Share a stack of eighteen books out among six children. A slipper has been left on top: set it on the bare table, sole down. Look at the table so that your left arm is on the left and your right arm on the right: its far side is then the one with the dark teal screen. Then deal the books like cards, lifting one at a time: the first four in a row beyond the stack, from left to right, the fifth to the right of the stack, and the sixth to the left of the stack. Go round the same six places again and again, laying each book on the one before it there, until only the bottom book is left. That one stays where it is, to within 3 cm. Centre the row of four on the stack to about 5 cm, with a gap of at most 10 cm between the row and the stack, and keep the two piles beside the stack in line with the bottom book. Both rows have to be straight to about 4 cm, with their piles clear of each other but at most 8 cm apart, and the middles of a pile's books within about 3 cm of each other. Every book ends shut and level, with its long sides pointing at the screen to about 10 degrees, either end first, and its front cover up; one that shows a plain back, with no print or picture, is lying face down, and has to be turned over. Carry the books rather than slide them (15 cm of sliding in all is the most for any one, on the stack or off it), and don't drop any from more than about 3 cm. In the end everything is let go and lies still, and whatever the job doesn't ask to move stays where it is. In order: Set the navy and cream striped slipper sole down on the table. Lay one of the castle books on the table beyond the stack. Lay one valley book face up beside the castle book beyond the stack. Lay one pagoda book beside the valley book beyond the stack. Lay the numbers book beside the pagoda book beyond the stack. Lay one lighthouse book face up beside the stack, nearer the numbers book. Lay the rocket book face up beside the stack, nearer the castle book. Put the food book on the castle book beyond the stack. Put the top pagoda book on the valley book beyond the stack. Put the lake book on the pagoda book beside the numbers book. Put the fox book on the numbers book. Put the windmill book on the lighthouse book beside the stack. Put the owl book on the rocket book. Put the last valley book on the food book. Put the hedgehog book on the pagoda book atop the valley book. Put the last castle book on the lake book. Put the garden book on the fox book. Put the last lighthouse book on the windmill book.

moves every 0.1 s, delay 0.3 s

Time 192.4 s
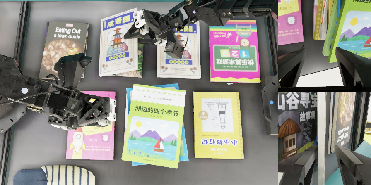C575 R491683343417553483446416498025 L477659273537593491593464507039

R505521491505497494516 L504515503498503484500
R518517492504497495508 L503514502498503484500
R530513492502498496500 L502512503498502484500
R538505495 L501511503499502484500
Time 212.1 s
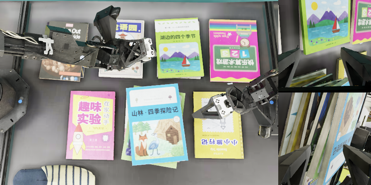C575 R540675281419550469457414474043 L505672323560575530577437503053

R507506497496496501500 L493498472496500509500
R508505497495496501500 L493500472495501510500
R508504497494495502500 L491500468494501511500
R508503497493495503500 L490501460493502513500
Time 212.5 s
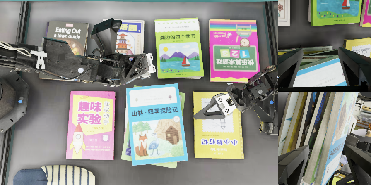C575 R540674280419543461465410475047 L502669309549583526585447509047

R506503496493496502500 L488503456492503514494
R505503495493496502500 L488506456492504515494
R504504496494496502500 L488508460493503515500
R502504496494497502500 L488511463494503514500
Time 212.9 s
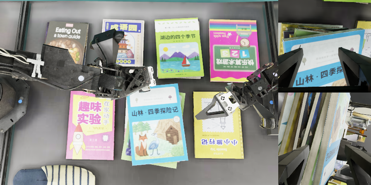C575 R541674279419536454471407477047 L500667298540590517590458512045

R500504497495499502500 L488512468495504513500
R499504496496499501500 L489512473495503511500
R499504497496499500500 L491512478497503510500
R501504497497499500500 L494511486499502507500
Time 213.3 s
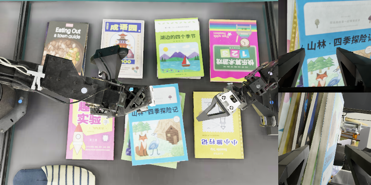C575 R541674278420530448476405481047 L496667284528596507595472513041

R501504495 L495514490500502506495
R500505495 L495516493500502505495
R500506494497499499500 L496517494500501505500
R500506495 L495518495500501505500
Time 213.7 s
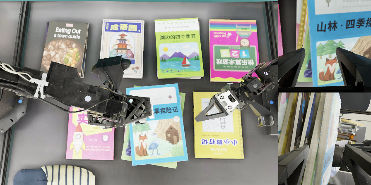C575 R540674277420527447479404483047 L494668277521598501597479512040

R500506496 L494518495501502505500
R500505495 L494518495501502505500
R501505495 L494518494501502505500
R502504496 L493517496501501505500
